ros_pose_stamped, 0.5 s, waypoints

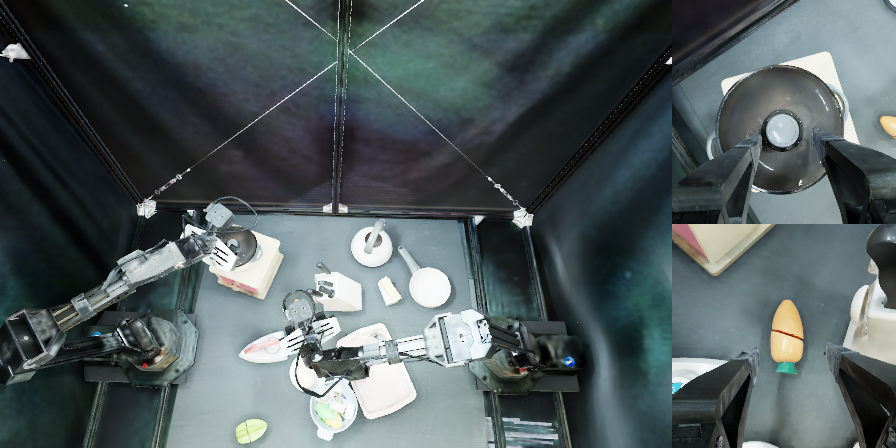R 74 79 78, 66 26 -70, 41 -91 5, 50. L 222 267 204, 48 -32 -82, -54 -84 1, 39. Camera -211 10 1227, 44 -1 -90, 2 -100 2
right_pose: {position: {x: 0.0736, y: 0.0789, z: 0.0780}, orientation: {x: -0.901, y: -0.202, z: -0.380, w: 0.057}}
right_gripper: {position: 0.0498}
left_pose: {position: {x: 0.2222, y: 0.2674, z: 0.2044}, orientation: {x: 0.915, y: -0.267, z: 0.291, w: 0.089}}
left_gripper: {position: 0.0391}

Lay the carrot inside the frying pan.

right_pose: {position: {x: 0.0795, y: 0.0875, z: 0.0784}, orientation: {x: -0.898, y: -0.204, z: -0.386, w: 0.062}}
left_pose: {position: {x: 0.1538, y: 0.3049, z: 0.2018}, orientation: {x: 0.929, y: -0.209, z: 0.295, w: 0.081}}
left_gripper: {position: 0.0446}
